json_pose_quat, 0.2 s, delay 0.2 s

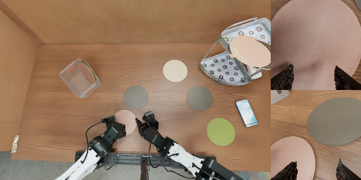R 226 13 75, 67 51 -54, 41 -86 -31, 46. L 172 137 44, 40 -18 -90, 33 -89 33, 49. Camera 152 -10 945, 27 7 -96, 3 -100 -6
{"right": {"position": [0.226, 0.013, 0.075], "rotation": [0.235, -0.870, -0.120, -0.417], "gripper": 0.046}, "left": {"position": [0.172, 0.137, 0.044], "rotation": [0.133, 0.954, 0.199, 0.181], "gripper": 0.049}}

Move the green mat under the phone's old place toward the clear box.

{"right": {"position": [0.214, -0.036, 0.085], "rotation": [0.236, -0.890, -0.033, -0.390]}, "left": {"position": [0.185, 0.079, 0.059], "rotation": [0.161, 0.948, 0.158, 0.225], "gripper": 0.048}}
